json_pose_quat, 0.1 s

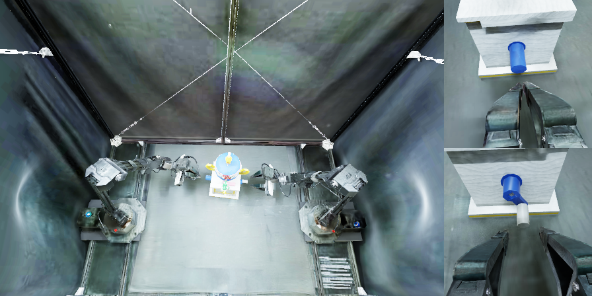R 189 -143 52, 9 86 -51, 99 -11 0, 35. L 206 125 77, -13 -85 -50, -99 14 1, 0. Camera -230 48 1236, 46 -3 -89, 0 -100 3
{"right": {"position": [0.189, -0.143, 0.052], "rotation": [0.332, -0.649, -0.578, -0.368], "gripper": 0.035}, "left": {"position": [0.206, 0.125, 0.077], "rotation": [0.378, 0.569, -0.654, 0.324], "gripper": 0.000}}

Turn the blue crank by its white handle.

{"right": {"position": [0.188, -0.177, 0.081], "rotation": [0.331, -0.649, -0.575, -0.372], "gripper": 0.036}, "left": {"position": [0.213, 0.162, 0.106], "rotation": [0.378, 0.572, -0.650, 0.329]}}
